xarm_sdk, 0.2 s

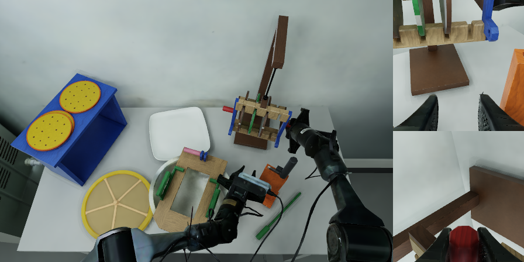R 471 -310 188, 74 4 -68, -67 22 -71, 17. L 305 -151 182, 85 -42 -32, -45 -89 -2, 27. Camera -2 -11 944, 51 2 -86, 0 -100 -2
right.set_servo_cartesian([470.6, -309.8, 188.3, -133.5, 10.7, -97.1])
right.set_gripper_position(145)
left.set_servo_cartesian([305.2, -151.2, 182.1, -176.1, -71.6, -30.4])
left.set_gripper_position(234)

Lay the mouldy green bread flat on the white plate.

right.set_servo_cartesian([470.1, -313.2, 187.8, -133.6, 10.9, -97.8])
right.set_gripper_position(0)
left.set_servo_cartesian([339.1, -147.4, 205.4, -175.9, -75.3, -26.8])
left.set_gripper_position(236)
